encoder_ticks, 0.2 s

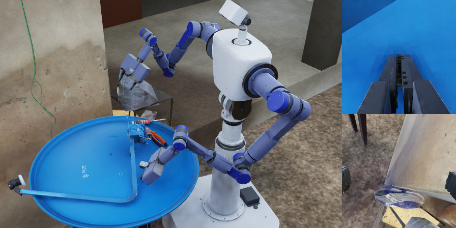R joints -78 56 107 -141 44 116 -17, 457 -424 176, 58 2 -82, 49 -81 33, 82. L joints 60 102 -72 -95 -11 92 7, 547 202 56, 45 -39 -80, -55 -83 9, 3. Camera 875 1474 1288, -28 -78 -56, -94 34 0
1157,2681,3269,441,2553,3371,1852,82,2731,3206,1230,972,1928,3094,2131,3

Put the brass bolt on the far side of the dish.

1157,2681,3269,441,2553,3371,1852,82,2735,3200,1223,919,1922,3139,2130,0
